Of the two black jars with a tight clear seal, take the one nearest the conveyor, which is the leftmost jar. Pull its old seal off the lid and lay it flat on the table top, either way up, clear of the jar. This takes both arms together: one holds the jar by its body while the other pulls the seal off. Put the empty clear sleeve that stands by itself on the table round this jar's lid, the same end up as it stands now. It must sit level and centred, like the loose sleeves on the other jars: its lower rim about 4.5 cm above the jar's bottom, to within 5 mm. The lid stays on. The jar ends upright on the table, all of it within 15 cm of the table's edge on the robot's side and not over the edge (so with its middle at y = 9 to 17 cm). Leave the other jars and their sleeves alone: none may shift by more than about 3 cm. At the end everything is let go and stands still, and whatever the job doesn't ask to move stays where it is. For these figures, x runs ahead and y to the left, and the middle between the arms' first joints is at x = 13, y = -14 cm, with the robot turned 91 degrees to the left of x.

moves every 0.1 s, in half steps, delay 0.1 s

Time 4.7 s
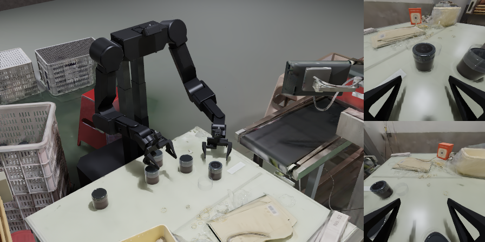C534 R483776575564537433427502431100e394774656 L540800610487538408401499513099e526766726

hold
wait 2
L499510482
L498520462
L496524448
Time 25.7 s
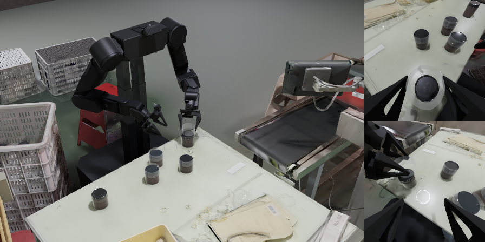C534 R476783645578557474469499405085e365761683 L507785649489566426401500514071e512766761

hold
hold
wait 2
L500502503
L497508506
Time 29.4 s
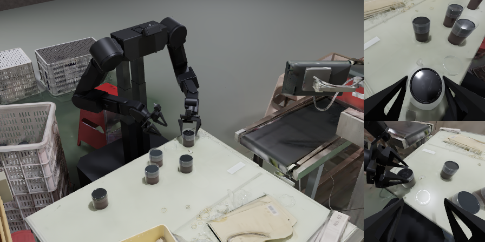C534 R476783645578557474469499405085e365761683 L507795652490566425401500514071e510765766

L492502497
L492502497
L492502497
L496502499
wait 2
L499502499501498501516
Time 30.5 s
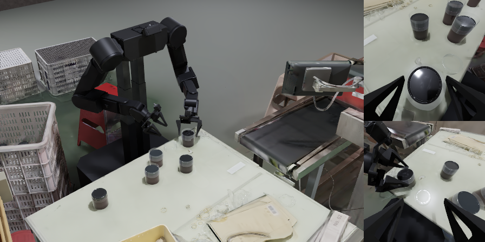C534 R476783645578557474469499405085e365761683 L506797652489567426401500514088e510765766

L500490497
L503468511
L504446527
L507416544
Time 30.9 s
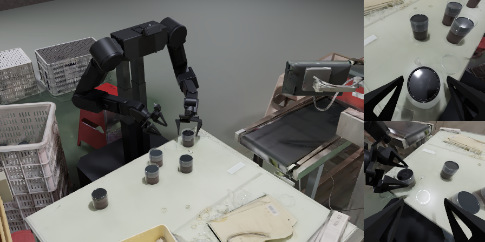C534 R476783645578557474469499405085e365761683 L506794653488567426401498514091e510764767

L516406558
L516412549497500494500
L510426538496500496500
L504456518
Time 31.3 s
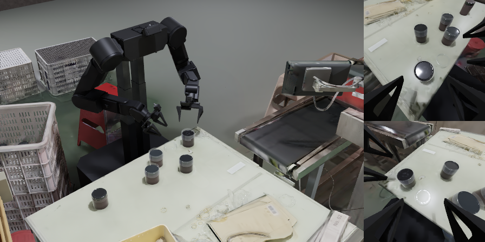C534 R476783645578557474469499405085e365761683 L507780662489567426401498514091e512759774

L504480510
L504492504
L504494504
L504494504
L504492504
L501494504
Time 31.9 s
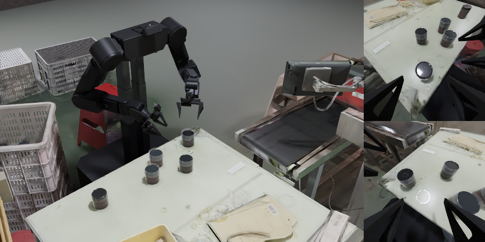C534 R476783645578557474469499405085e365761683 L508776663489566425401499514091e513758776

L500498503
hold
hold
hold
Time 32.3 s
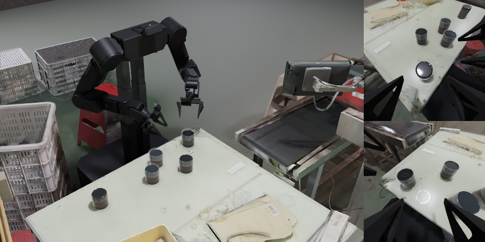C534 R476783645578557474469499405085e365761683 L508776664489566425401499514091e513758777

hold
hold
hold
hold
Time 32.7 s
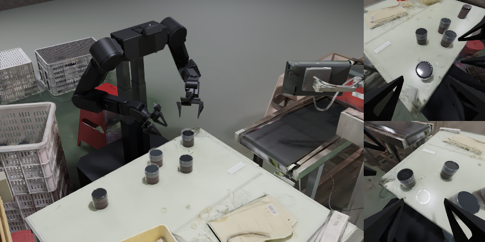C534 R476783645578557474469499405085e365761683 L508776664489566425401499514091e513758777

hold
hold
hold
hold
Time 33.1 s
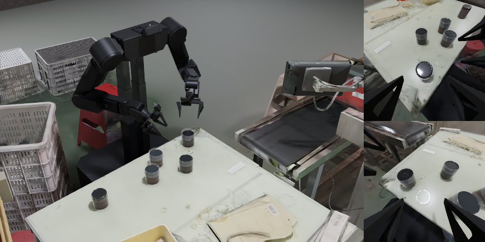C534 R476783645578557474469499405085e365761683 L508776664489566425401499514091e513758777

hold
hold
hold
hold
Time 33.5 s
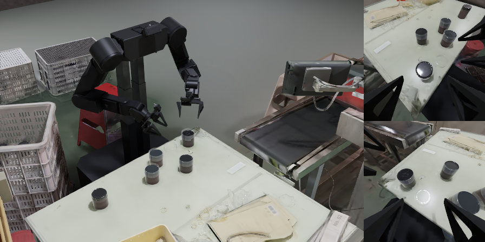C534 R476783645578557474469499405085e365761683 L508776664489566425401499514091e513758777

done
